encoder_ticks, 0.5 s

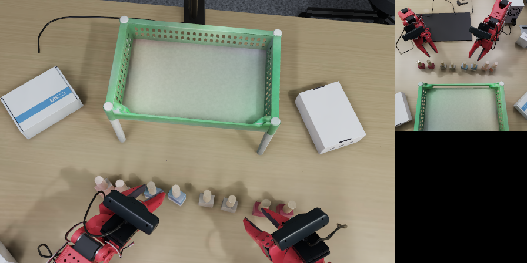R joints -31 -98 75 61 96, 135 -106 100, 68 40 -61, 54 -84 6, 31. L joints 30 -69 67 40 -70, 165 90 107, 69 -38 -61, 30 92 -24, 34. Camera 4 7 831, 36 1 -93, 6 -100 2
1694,930,2897,2745,3140,31,2393,1261,2807,2505,1256,34

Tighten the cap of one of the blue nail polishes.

1434,1162,3113,2216,3134,42,2464,1882,2122,2954,1800,41
